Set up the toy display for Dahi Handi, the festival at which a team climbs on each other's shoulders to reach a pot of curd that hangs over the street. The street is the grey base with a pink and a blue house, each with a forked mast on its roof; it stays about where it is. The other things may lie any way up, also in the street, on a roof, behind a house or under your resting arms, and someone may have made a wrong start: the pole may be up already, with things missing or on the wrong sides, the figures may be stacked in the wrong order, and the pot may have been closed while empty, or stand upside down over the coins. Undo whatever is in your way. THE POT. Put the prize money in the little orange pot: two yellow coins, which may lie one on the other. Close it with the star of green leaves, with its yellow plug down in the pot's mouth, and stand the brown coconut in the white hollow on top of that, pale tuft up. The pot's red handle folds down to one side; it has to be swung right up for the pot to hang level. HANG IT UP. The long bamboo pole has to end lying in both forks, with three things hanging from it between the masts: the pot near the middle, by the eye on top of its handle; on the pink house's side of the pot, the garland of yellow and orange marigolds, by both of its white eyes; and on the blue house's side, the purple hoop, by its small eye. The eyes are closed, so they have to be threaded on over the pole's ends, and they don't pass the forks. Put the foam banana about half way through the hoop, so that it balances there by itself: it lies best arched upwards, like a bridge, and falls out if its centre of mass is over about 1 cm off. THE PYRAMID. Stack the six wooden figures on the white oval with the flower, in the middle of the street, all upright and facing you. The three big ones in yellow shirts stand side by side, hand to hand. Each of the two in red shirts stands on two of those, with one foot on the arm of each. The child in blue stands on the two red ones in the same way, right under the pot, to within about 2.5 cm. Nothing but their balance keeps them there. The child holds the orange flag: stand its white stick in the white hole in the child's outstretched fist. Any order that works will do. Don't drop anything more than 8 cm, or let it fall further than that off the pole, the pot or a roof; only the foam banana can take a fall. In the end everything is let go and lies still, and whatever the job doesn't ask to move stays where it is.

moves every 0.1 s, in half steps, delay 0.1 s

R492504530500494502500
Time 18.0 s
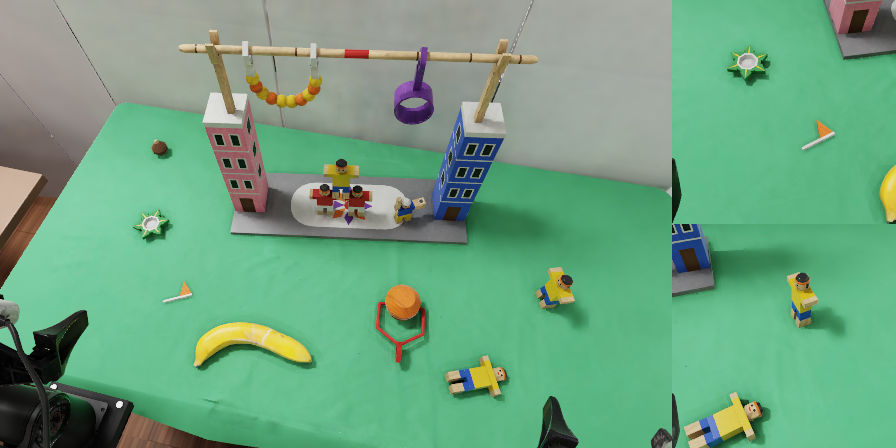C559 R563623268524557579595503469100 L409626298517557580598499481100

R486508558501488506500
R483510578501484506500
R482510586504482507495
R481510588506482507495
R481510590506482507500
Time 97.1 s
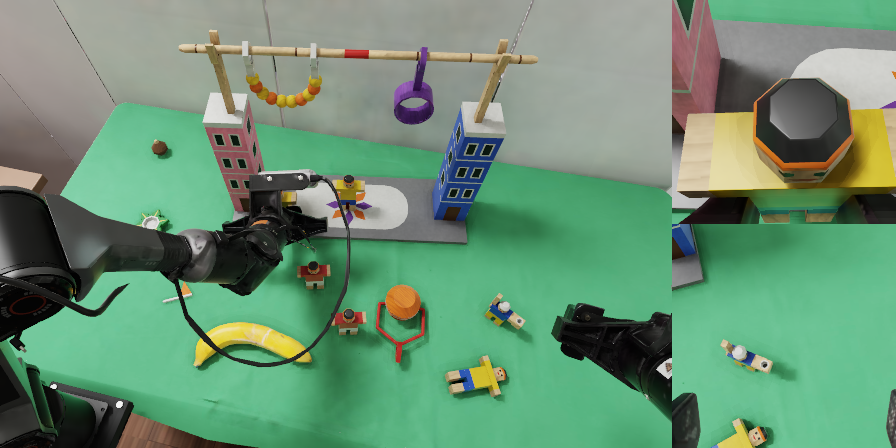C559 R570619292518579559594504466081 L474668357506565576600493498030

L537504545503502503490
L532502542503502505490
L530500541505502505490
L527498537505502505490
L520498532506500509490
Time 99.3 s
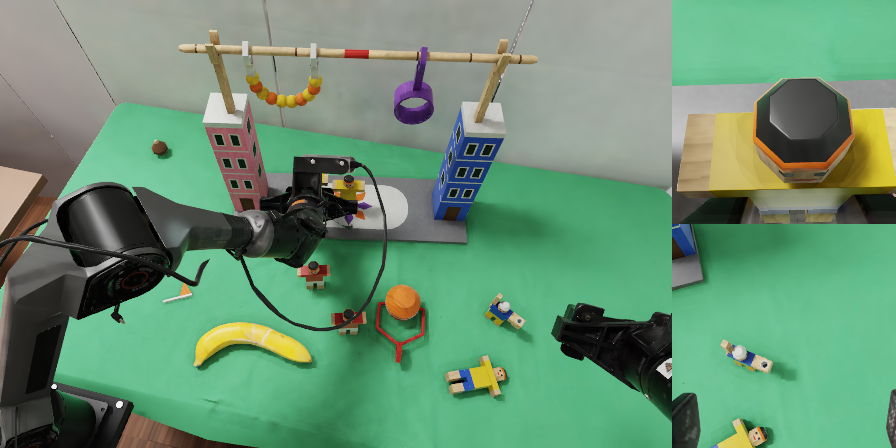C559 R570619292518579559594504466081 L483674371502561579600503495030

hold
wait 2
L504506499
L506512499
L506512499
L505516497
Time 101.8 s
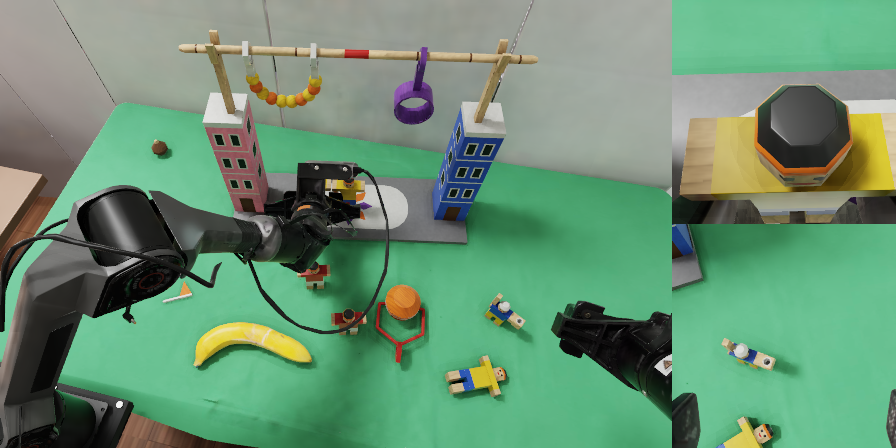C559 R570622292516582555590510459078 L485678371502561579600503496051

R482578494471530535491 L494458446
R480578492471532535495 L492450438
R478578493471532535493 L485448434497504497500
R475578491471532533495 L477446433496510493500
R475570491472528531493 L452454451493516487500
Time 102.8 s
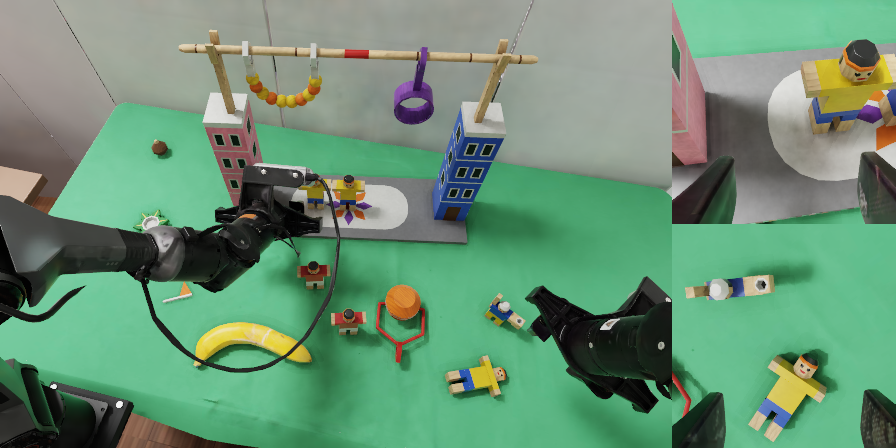C559 R565645292496597524561521423056 L470659355520562576598492480051

R481540488481516517500 L442484486492510492500
R481540490483518516500 L441484485492510494500
R479542490481518517500 L434482482493508495500
R477546491480522519500 L423478478491510496500
R484538491483518514500 L441484483493506495500
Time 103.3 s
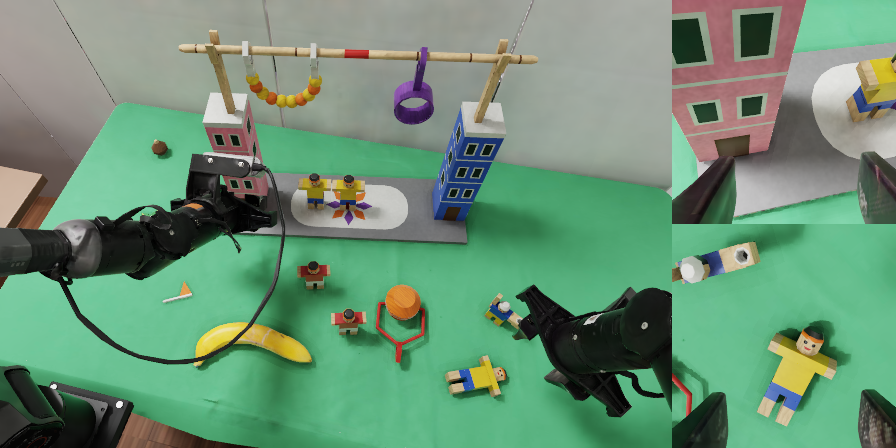C559 R561652291487598514549518415056 L456654354528563573596487475051

R484536491485518514500 L442484478491506498500
R482540492483520514500 L437480473492504500500
R477544491479522517500 L426474470492506500500
R482536492483518514500 L443484474492504500500
R482536492485518514500 L446480469492502502500
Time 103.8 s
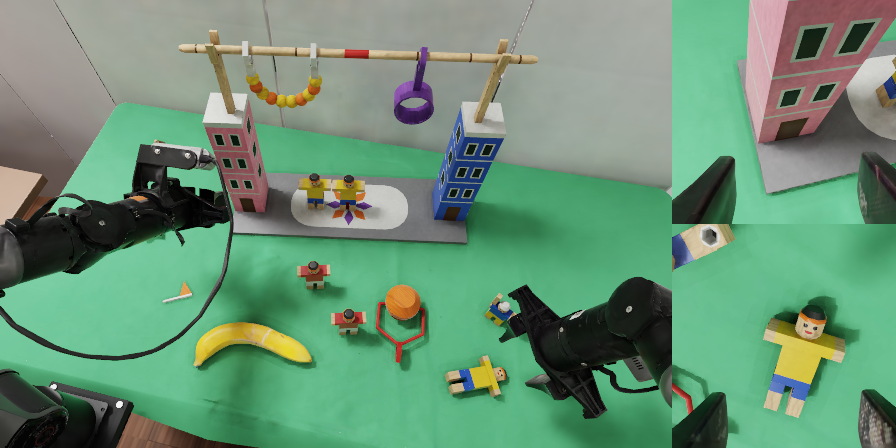C559 R558658291479598506537513408056 L442647351530564571595485473051

R481538490483520514500 L443476464491500504500
R477542489479524515500 L433468458491500506500
R481534490482520512500 L445480463489498507500
R481534490482520512500 L446478461490496508500
R479538488481520515500 L448468458492494508500
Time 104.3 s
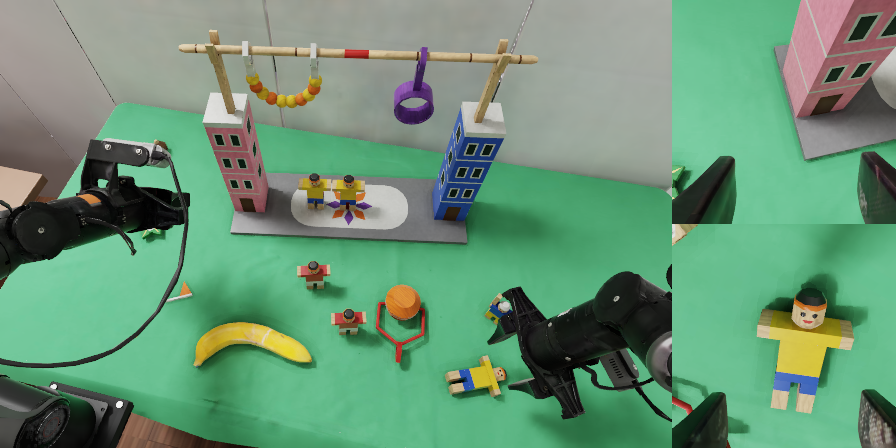C559 R555663291472596500525507403056 L432641345529567569595487473051

R475542487479522517500 L439456456492492508500
R481534488482518512500 L451468466494492508500
R487522489489512507500 L456468461492492508500
R493512487493506504500 L453464455492490510500
R495510487495504503500 L446456451492488512500
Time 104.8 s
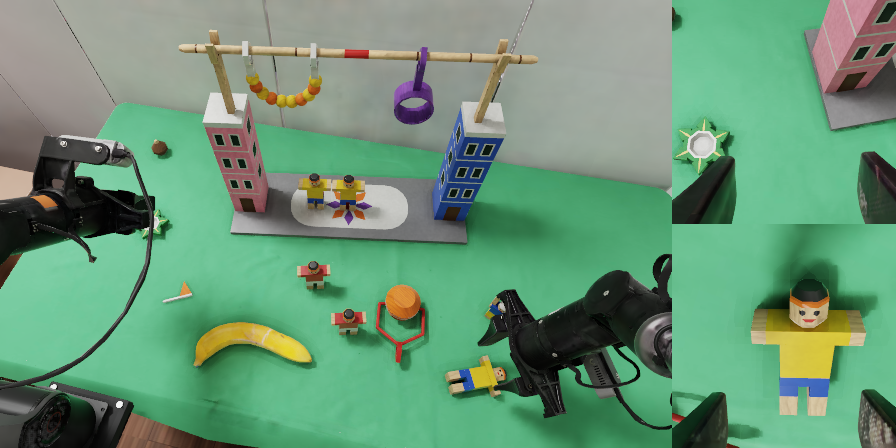C559 R553667291466594496516502401056 L422632338521570568597493477051

R495510487494504501500 L456468459494490510500
R493510487494502501500 L463474463494490510500
R496508491 L470476466494492508500
R497504495 L470478468494492508500
R499502496 L475482471495492507500
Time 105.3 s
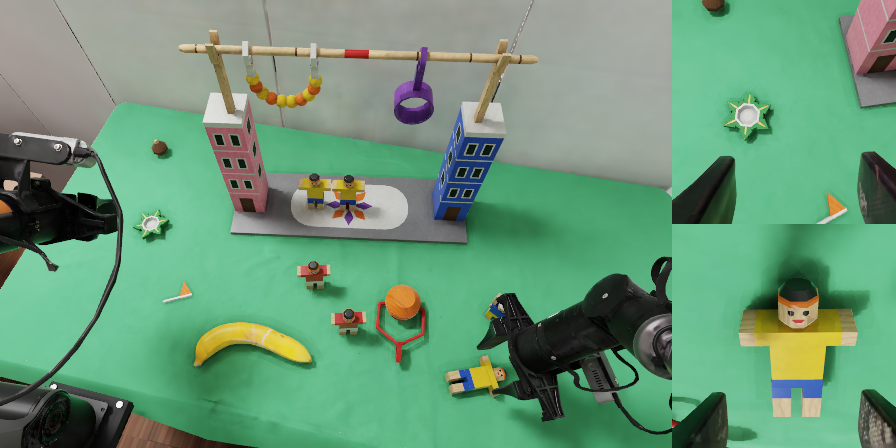C559 R552668290465594495514500401056 L414625332512572568598500483051

L480486476495492505500
L481488480497492505500
L485490481497496503500
L488492482497496503500
L488492482
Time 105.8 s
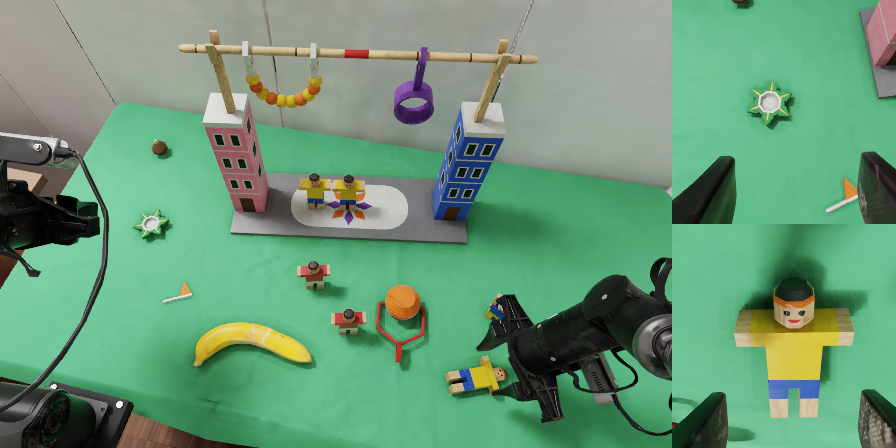C559 R552669290465593495514499401056 L410621328507573568599503486051

L488490482497496503500
L489494486
L492498490
L494502491
L496502493
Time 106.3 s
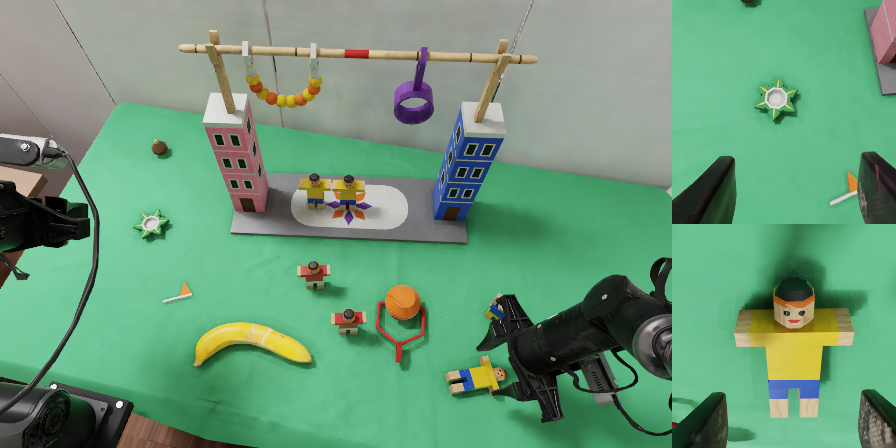C559 R552669290465593495514499401056 L409619327506573568599504487051

L498502492
L498502492
L497502495
hold
hold
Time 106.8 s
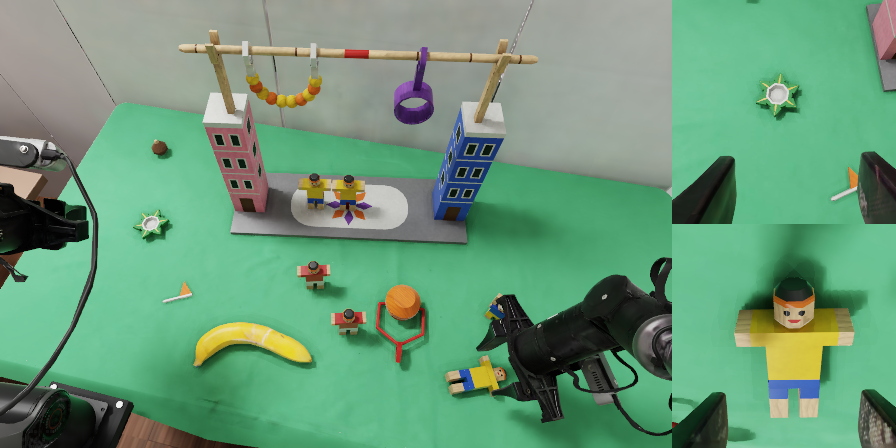C559 R552669290465593495514499401056 L409620326505574567599504488051

hold
hold
R494516499
R487532497
R487528499
R487528499498500502500
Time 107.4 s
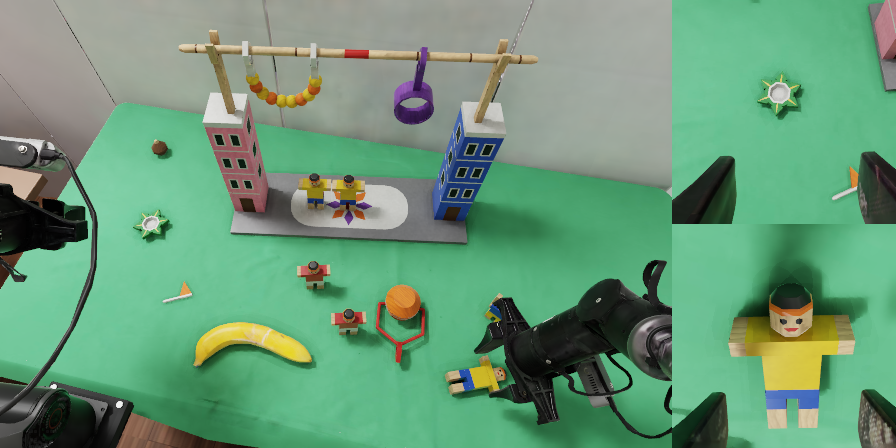C559 R551672289465594494513499401056 L408620326505574567599504488051

R487528499
R487526499
R488522501
R490518500
R490518500
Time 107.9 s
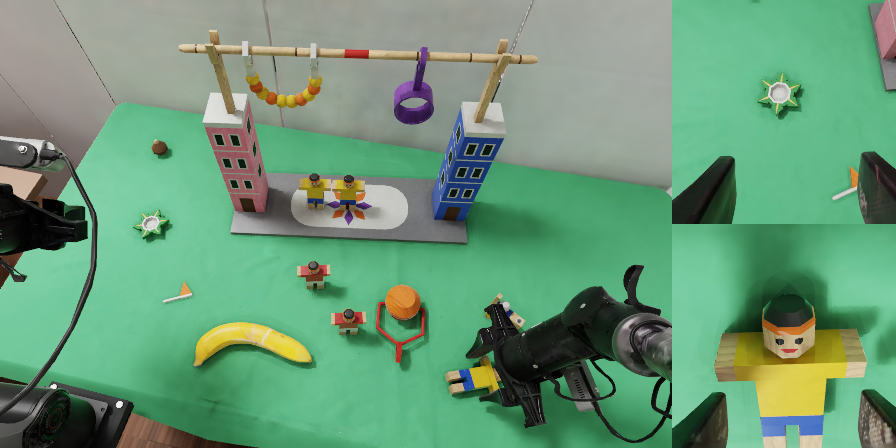C559 R550677289465593494512498401056 L408620326505574567599504488051

R492516500
R492516500
R492516500
R492514500
R494510499
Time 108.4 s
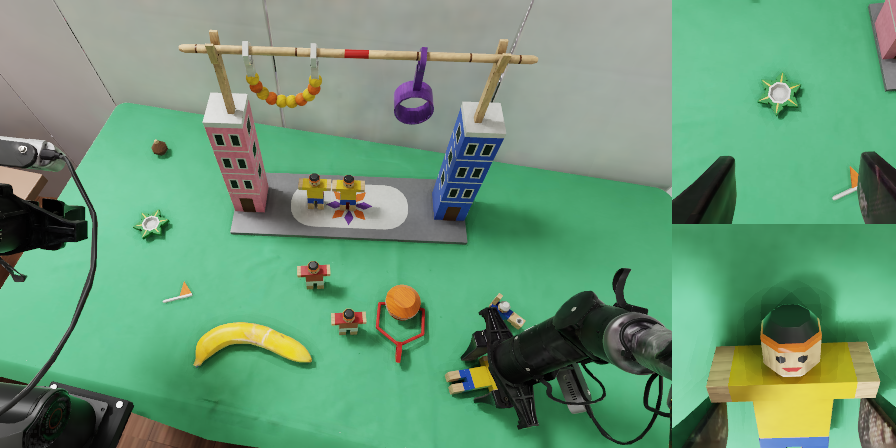C559 R549680289465593494512498401056 L408620326505574567599504488051

R496504499
R496502499
R496502499
R496502499
hold
R498500500500498500460
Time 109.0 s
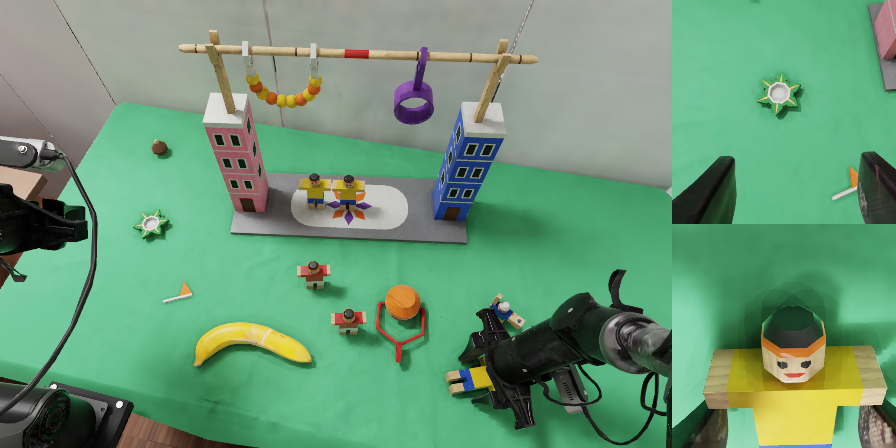C559 R548680289465593494513499401056 L409620326505574567599504488051

R500500500500498500460
R500500500500500500460
R500500500500500500472
R500500500500500500472
R500500500500500500472
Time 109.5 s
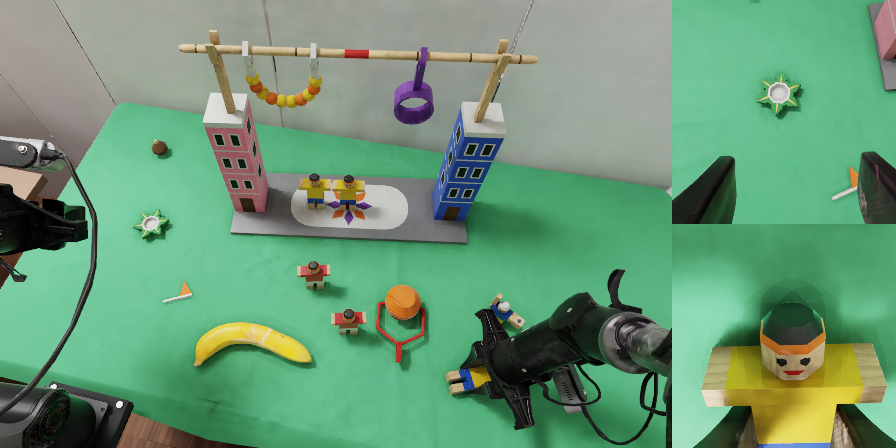C559 R548680289464593494513498401029 L409620326505574567599504488051

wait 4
R500476502
R500450502
R497440505510490498490
R496444509520480496490
R490454521529472493490
R484462530533468493490
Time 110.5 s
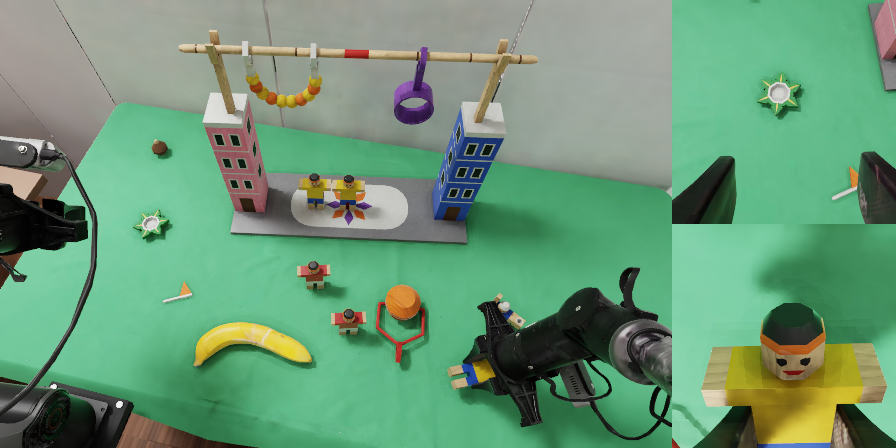C559 R547672291466594500521507402029 L409620326505574567599504488051

R479464542535466492490
R475464555537468492490
R476462567541468491490
R477458579543470490490
R483456590545470490490
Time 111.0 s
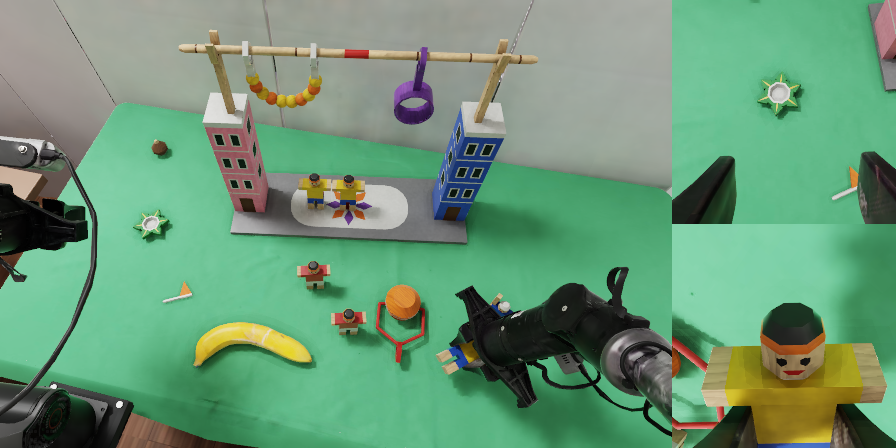C559 R541666299470594513544526414029 L409620326505574567599504488051

R488454595545472490490
R491456598544472488490
R494460600544472486490
R492466600543474482490
R490470601543476482490
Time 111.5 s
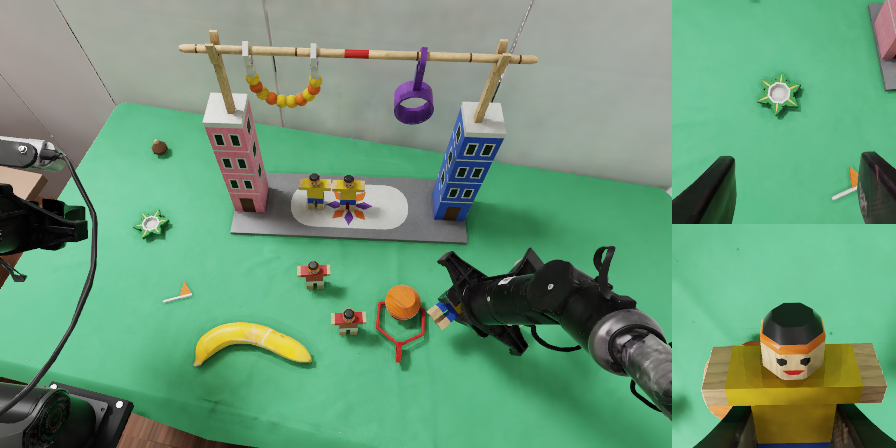C559 R539660316472590533563543435029 L409620326505574567599504488051

R484474602545478480490
R480478601544478478490
R473482600544480476490
R469482599546482475490
R467482598545484473490
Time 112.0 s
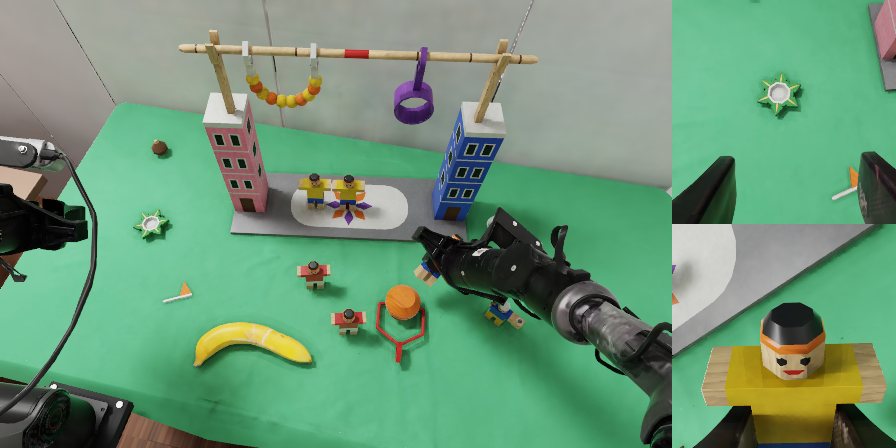C559 R533659334478583552579546459029 L409620326505574567599504488051

R465482598545486471490
R465482598545488471490
R465480598544490470490
R468478593546492469490
R469476591546492467490
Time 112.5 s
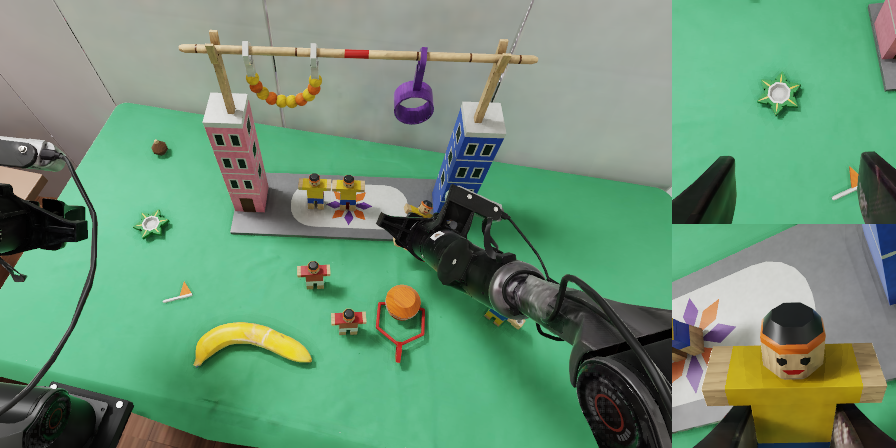C559 R525661350488570570590537479029 L409620326505574567599504488051

R472474586544494468490
R473470582544494468490
R477466573544498468490
R481464564546498467490
R485462551546500467490
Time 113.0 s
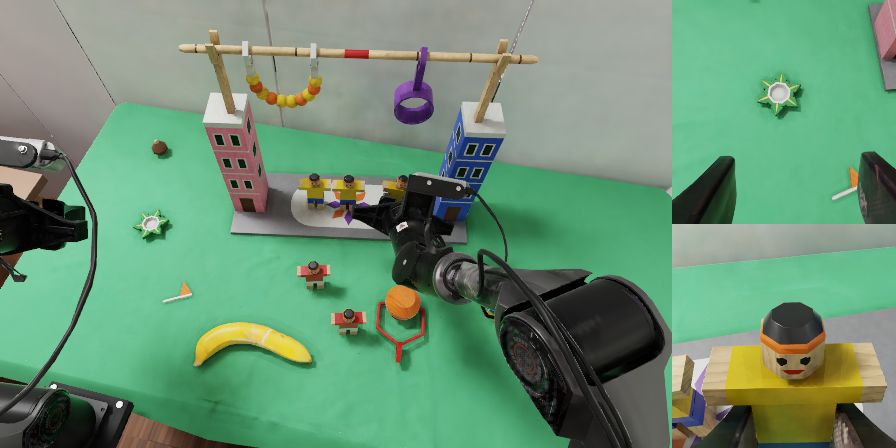C559 R520661364498552585598518491029 L409620326505574567599504488051

R487458542544500468490
R490472529534500476490
R493484522524500487490
R495494515515500495490
R495490513512498499490
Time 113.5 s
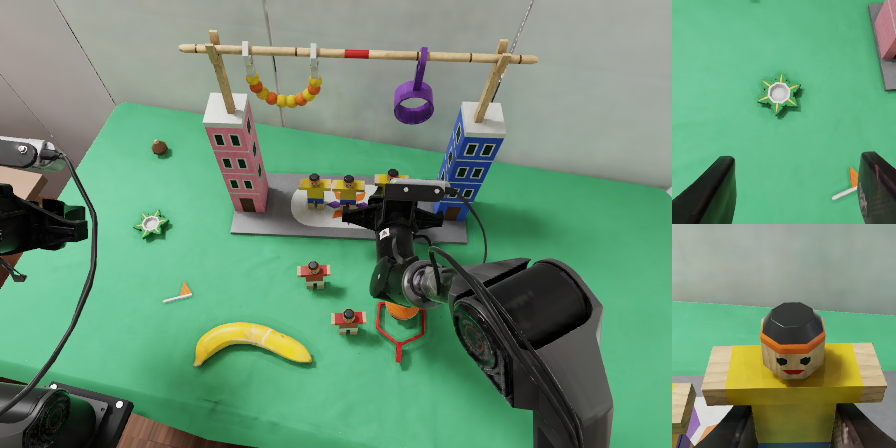C559 R519663367506538592600503493029 L409620326505574567599504488051

R493486514511498502490
R495484513509500504490
R497488513509500504490
R497490513509500504490
R495490513509500504490
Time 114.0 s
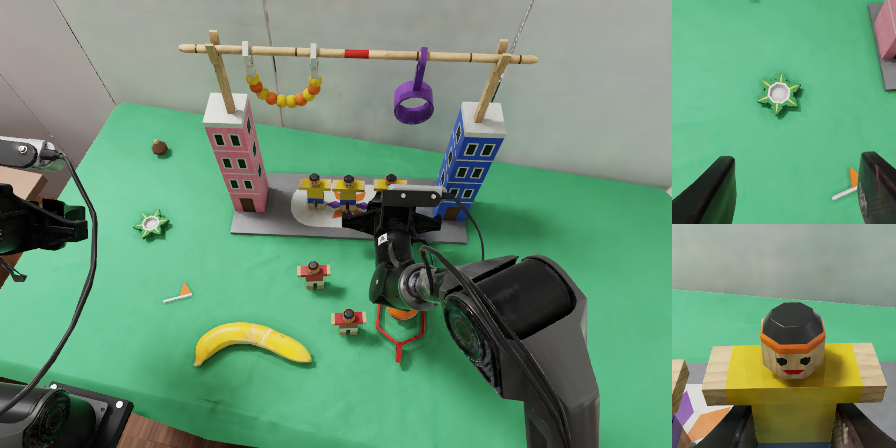C559 R519666367505537593600502493029 L409620326505574567599504488051

R497486513509500504490
R497478515511500504490
R497474515511500504490
R497472515509500504490
R497472515509500504490
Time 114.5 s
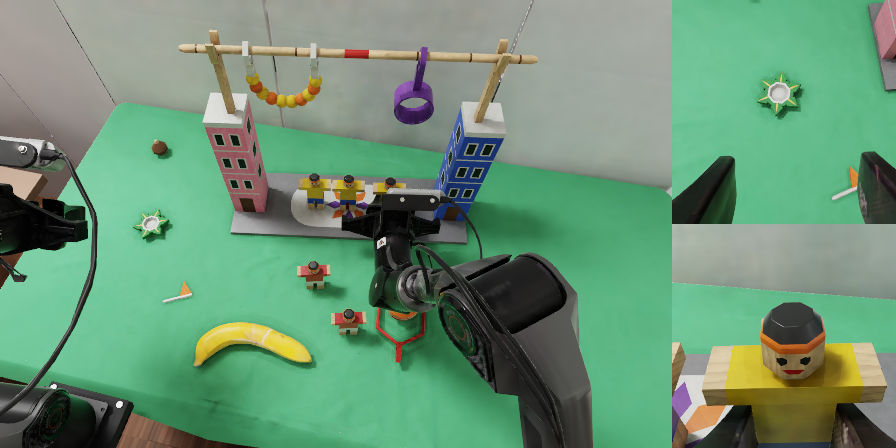C559 R518667367505537593600502494029 L409620326505574567599504488051

R497474515509500504490
R498478511507500503490
R499484506
R501488504
R500490502
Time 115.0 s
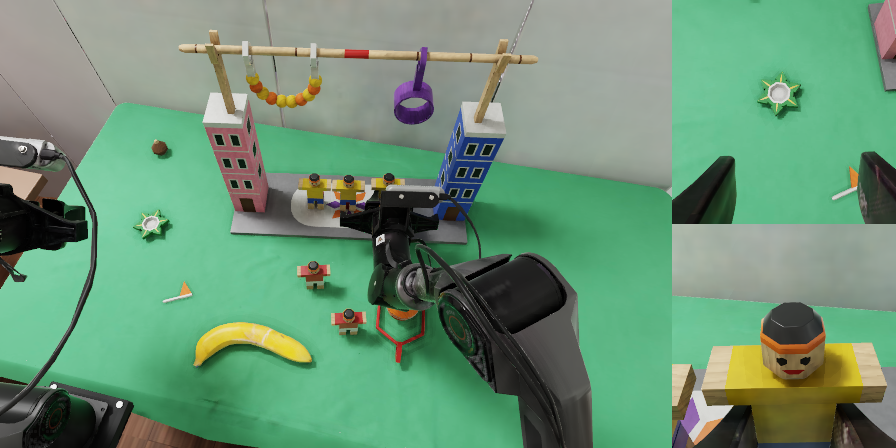C559 R518665369504535594600504494029 L409620326505574567599504488051

R500492502
R500496502
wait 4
R496506499
R492510500
R488514501
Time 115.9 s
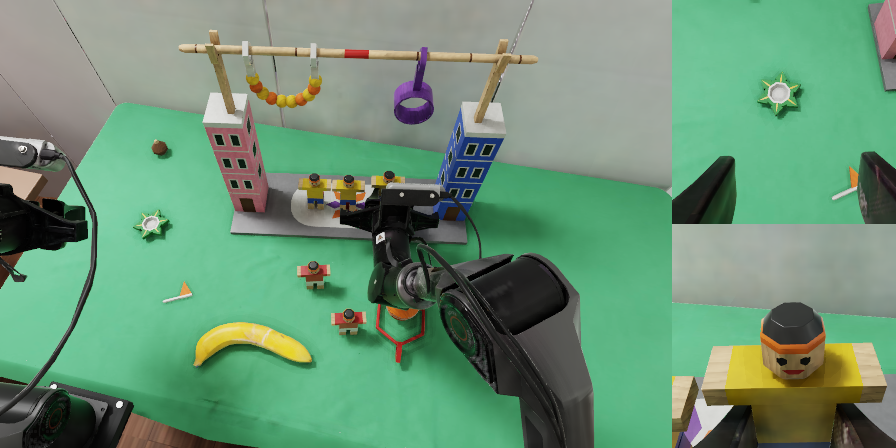C559 R517664369504533594600504494029 L409620326505574567599504488051

R490518500
R491526496
R493530495
R495530495
R495524495
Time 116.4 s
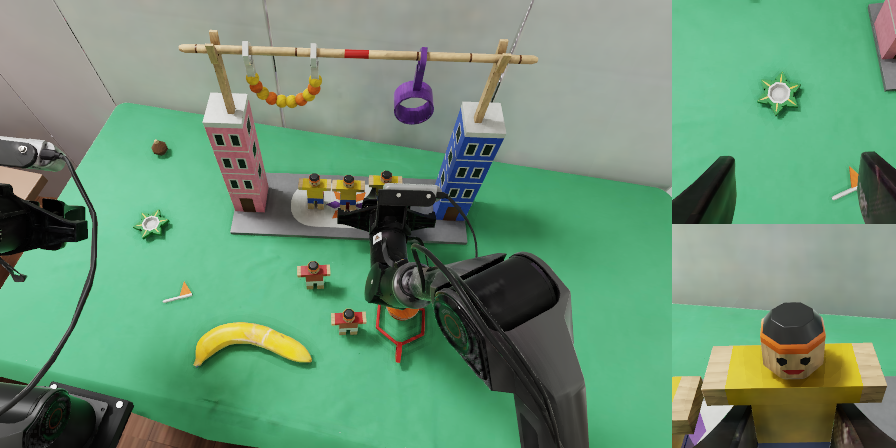C559 R517666370504533594600504494029 L409620326505574567599504488051

R495518495
R495514495
R497514495
R497514495
R497512497
R499508496
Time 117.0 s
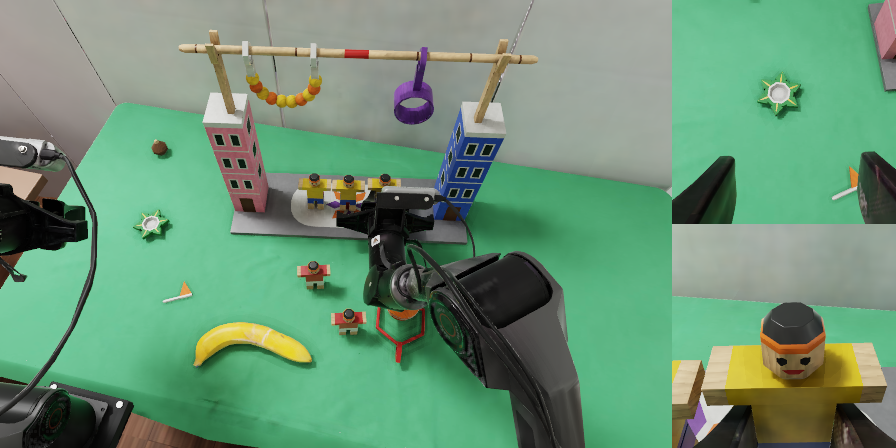C559 R516668370504533594600504494029 L409620326505574567599504488051

R500504498
hold
hold
R502500500500502500525
R500500500500502500525
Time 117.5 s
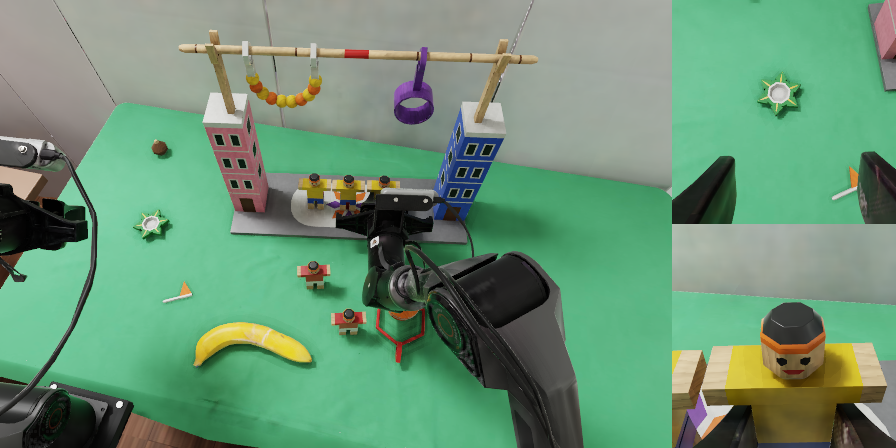C559 R516668369505534594600504494033 L409620326505574567599504488051

R500500500500500500520
hold
hold
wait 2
R498496484
R499492467
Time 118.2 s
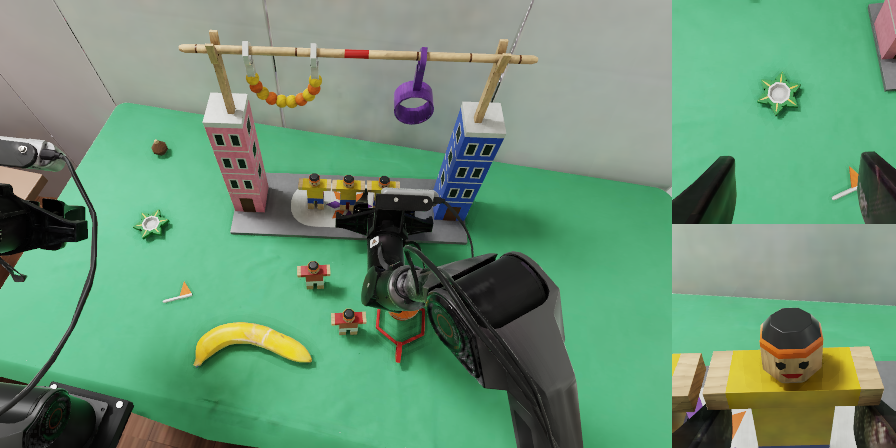C559 R516668369505534594600504493052 L409620326505574567599504488051

R498486453
R496480448
R502464444495502505507
R505452441490504508507
R499450433488504509510
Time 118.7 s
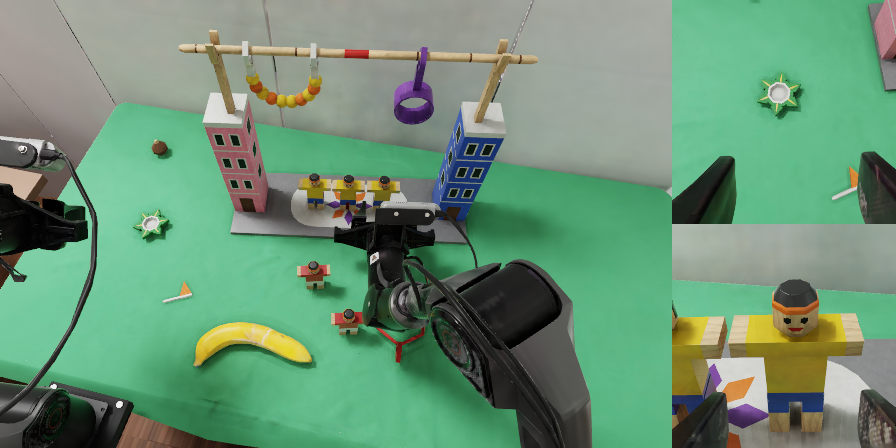C559 R515663359504535594600505493059 L409620326505574567599504488051

R491462422485500507507
R489480435489498505500
R483492432488498501507
R479496425490498500507
R476496419489496498500
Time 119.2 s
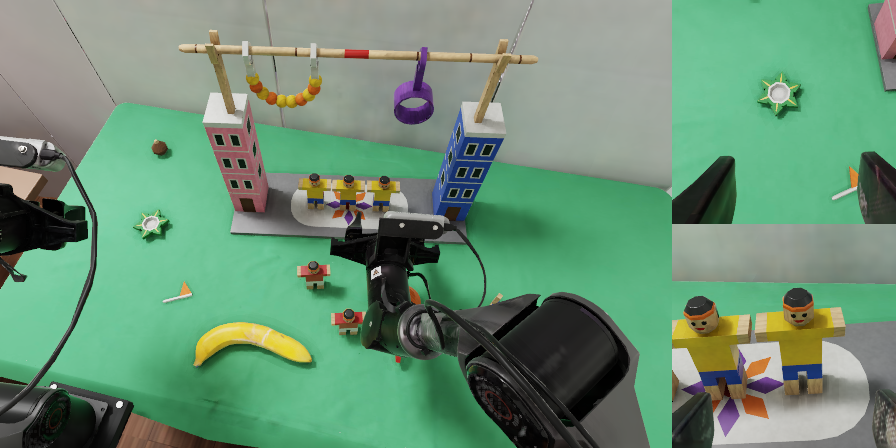C559 R512656346503540592599509493072 L409620326505574567599504488051

R475496415491496498507
R477494415493496497507
R480494418493496497500
R482494418495496497500
R481496416495496497500
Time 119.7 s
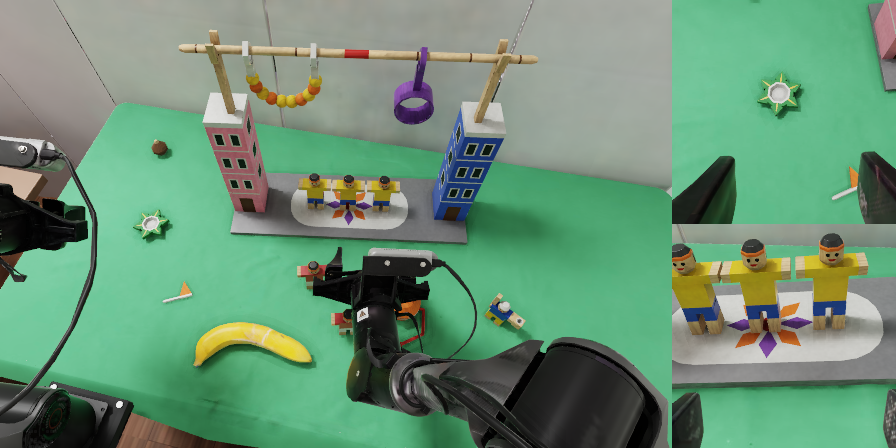C559 R505655329499545589600509497079 L409620326505574567599504488051

R484498418495498497500
R486504417495498495500
R490508418495496495500
R493510424495496495500
R498508445
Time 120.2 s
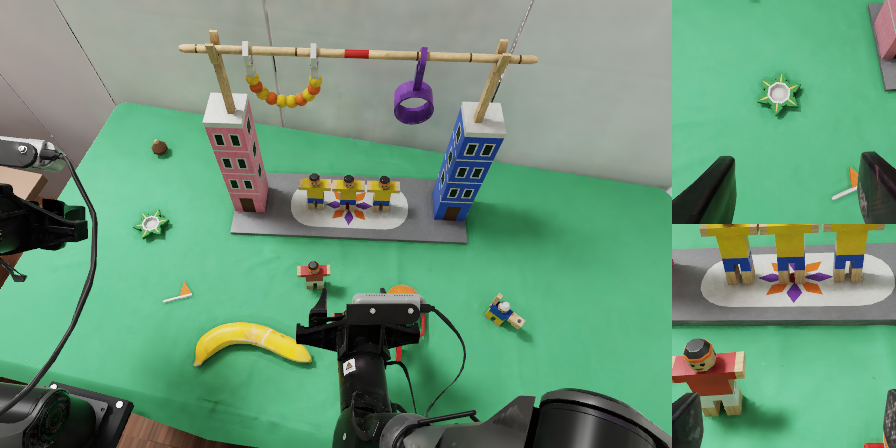C559 R500655312496547588600507501079 L409620326505574567599504488051

R503514458497500497500
R504518464497500495500
R507522468497500495500
R508524472495502495500
R509524475497502495500
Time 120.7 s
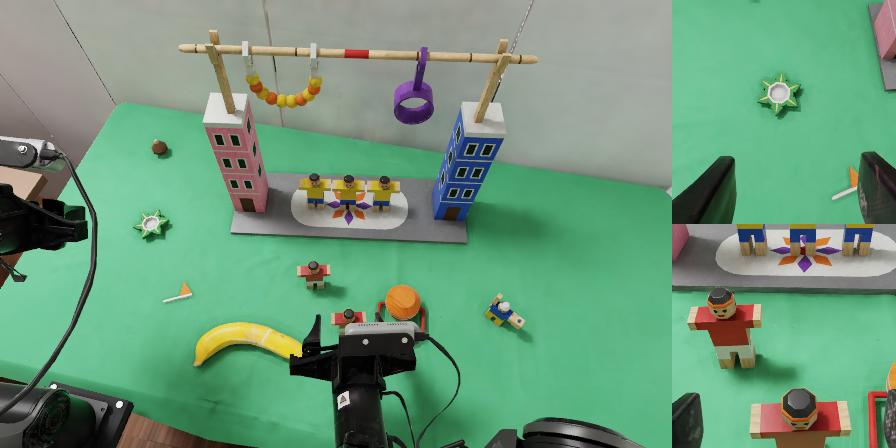C559 R498658305495549587600506502079 L409620326505574567599504488051

R510520479497502495500
R510518481
R511518483
R511518483497502495500
R511516485
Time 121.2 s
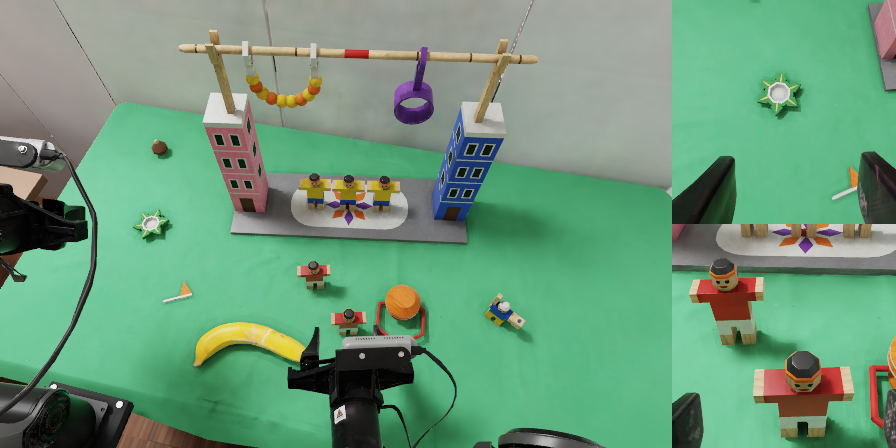C559 R498660302496550587600505502079 L409620326505574567599504488051

R512512489
R513508493
R511506495
R511506495
R511506495
R512506497
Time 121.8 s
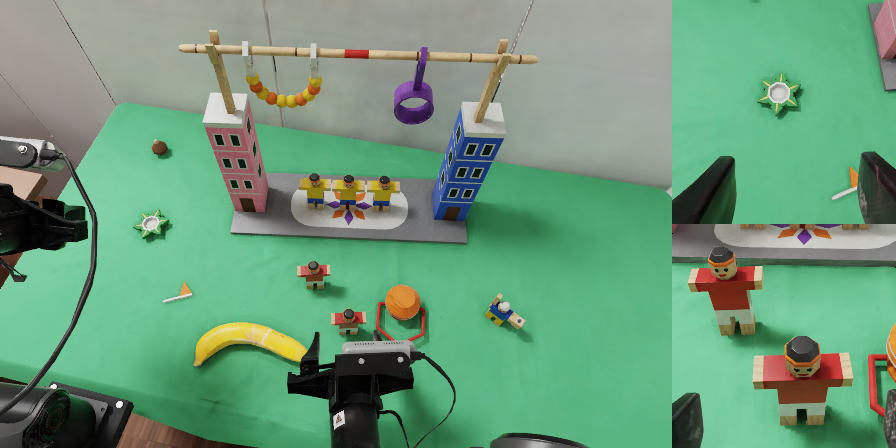C559 R498661301497550586600504501079 L409620326505574567599504488051

R510506498
R506504499
hold
hold
hold
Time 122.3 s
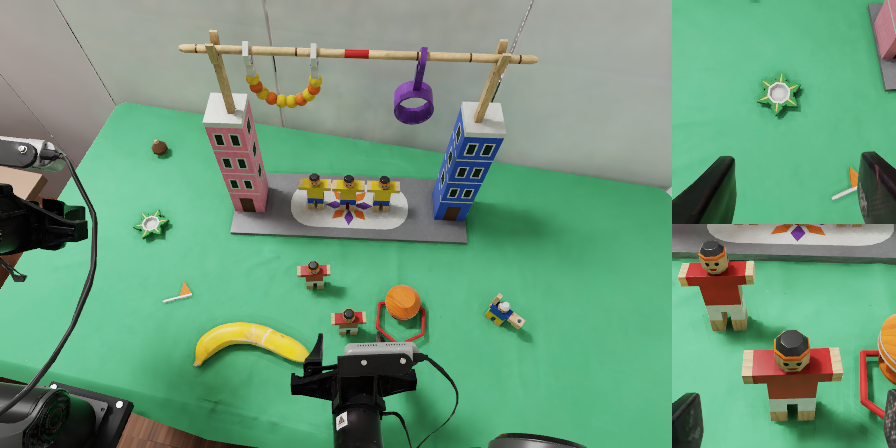C559 R499662301498551586600503501079 L409620326505574567599504488051

hold
R500506516
R501512533
R498510529
R492510530
R488512529499496504500
R485512526499496504500
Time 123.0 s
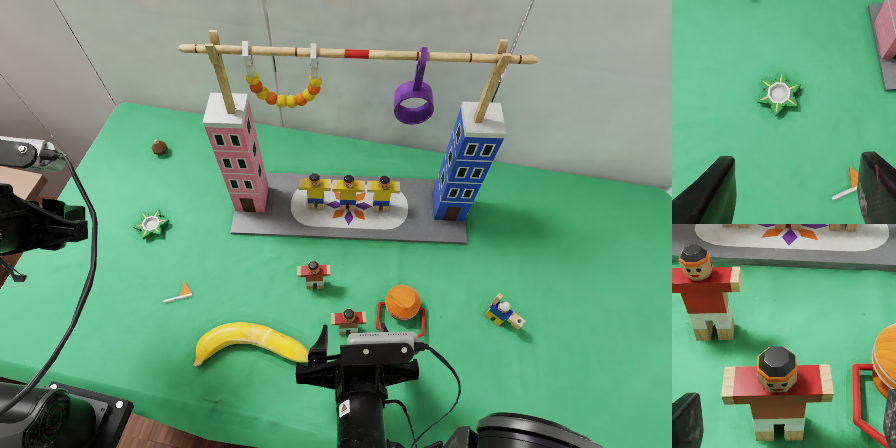C559 R501664306499550587600501501079 L409620326505574567599504488051

R485512524
R484512520
R486512520
R487510515
R487510515
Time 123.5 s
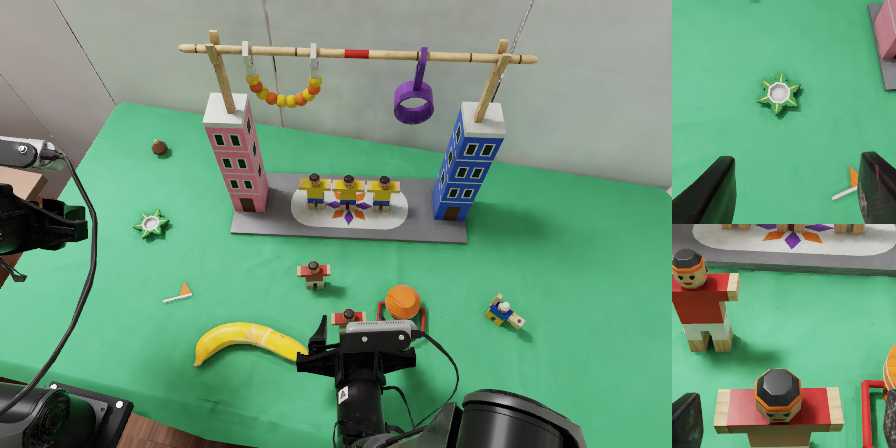C559 R501666310498549587600501501079 L409620326505574567599504488051

R487510515
R487510513
R488508509
R489506507
R489504505
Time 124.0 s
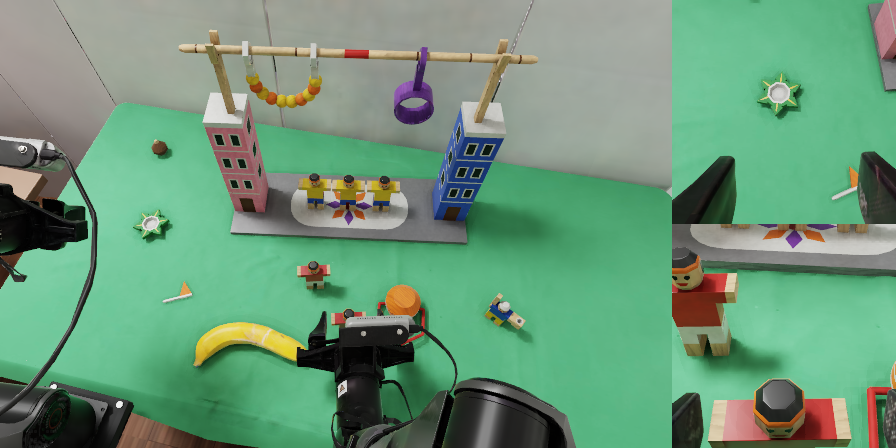C559 R500667311498549587600501501079 L409620326505574567599504488051

R489502505
R488502503
R488502503
R490502502498498502460
R494500501500498502460
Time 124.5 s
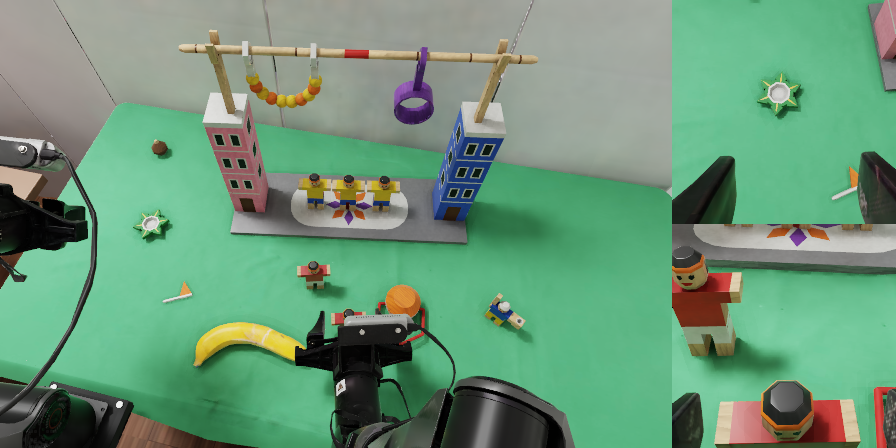C559 R499668312497550586600502502064 L409620326505574567599504488051

R498500500500500500460
R500500500500500500460
R500500500500500500460
R500500500500500500460
hold
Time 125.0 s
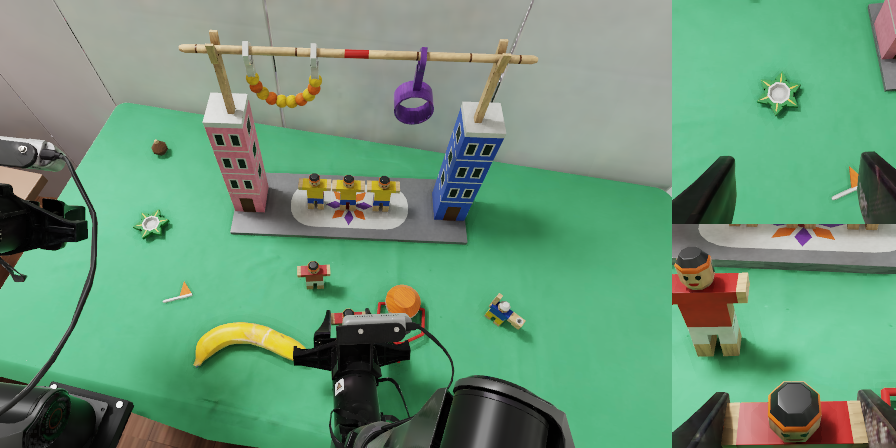C559 R499668312497550586600503502053 L409620326505574567599504488051

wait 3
R500474500
R500448500
R504434507495490507490
R506434517491480516490
R510440535486470522490
R509442549486464522490
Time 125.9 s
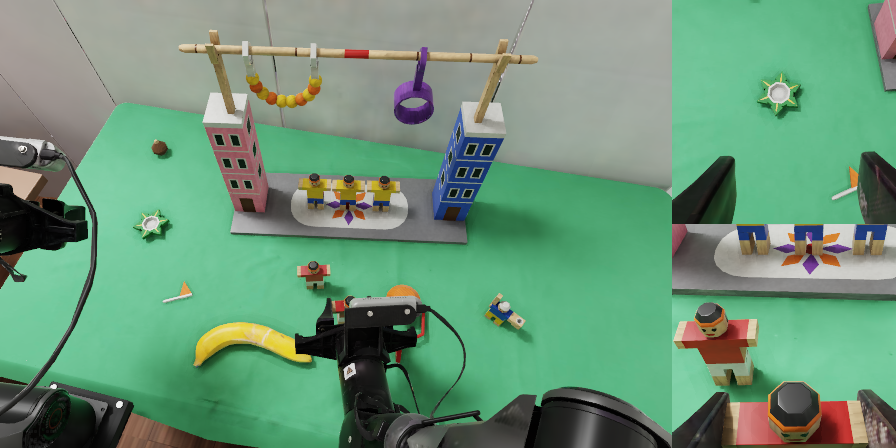C559 R500657315486553583599512508053 L409620326505574567599504488051

R508442562488466519490
R507442568489470517490
R503440577491476514490
R502436582492482510490
R498438582493488506490
